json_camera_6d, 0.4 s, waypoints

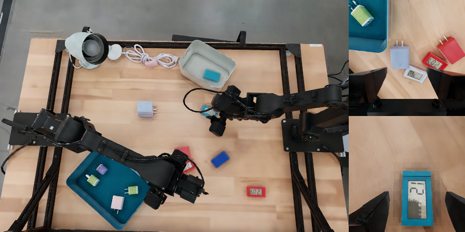R 141 -20 1000, -53 -2 85, 42 -87 25, 54. L -21 210 881, 6 30 95, 53 -82 23, 73. Camera 999, -1 -28 -96
{"right": {"position": [0.141, -0.020, 1.000], "rotation": [-0.734, -0.490, -0.470, 0.423, -0.871, 0.249], "gripper": 0.054}, "left": {"position": [-0.021, 0.210, 0.881], "rotation": [-0.847, -0.489, 0.209, 0.528, -0.819, 0.225], "gripper": 0.073}}

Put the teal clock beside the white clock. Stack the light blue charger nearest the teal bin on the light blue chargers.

{"right": {"position": [0.141, -0.015, 1.016], "rotation": [-0.735, -0.490, -0.468, 0.424, -0.872, 0.247], "gripper": 0.054}, "left": {"position": [-0.022, 0.235, 0.909], "rotation": [-0.848, -0.505, 0.157, 0.529, -0.816, 0.232], "gripper": 0.074}}
